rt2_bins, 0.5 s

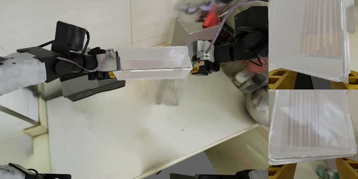R 402 -203 147, 36 63 -69, 89 -1 45, 57. L 390 88 128, 45 -59 -67, -86 -8 -51, 45. Camera 55 -6 546, 49 2 -87, 1 -100 -1

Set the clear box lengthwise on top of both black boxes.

0 143 167 128 126 128 147 103 128 164 127 129 128 150 133
